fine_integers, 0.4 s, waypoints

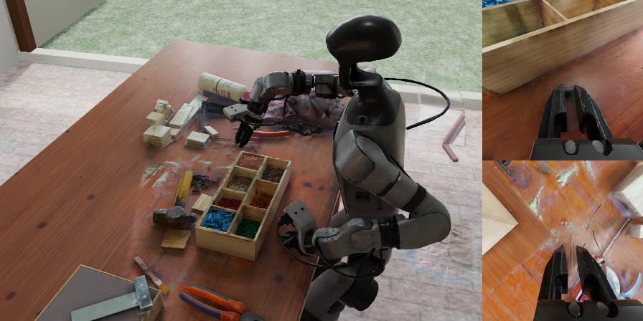R 353 -154 28, 29 37 -89, 77 -63 -1, 14. L 126 154 12, 72 -42 -55, -49 -87 2, 13. Camera -68 951 837, 28 -75 -59, -94 -35 0
35258,-15433,2798,-25856,-12170,-6278,1397,12581,15414,1152,24803,-6439,13270,1271

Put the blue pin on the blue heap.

35245,-15413,2779,-25854,-12167,-6276,1344,12757,15718,2840,24508,-6574,13523,352
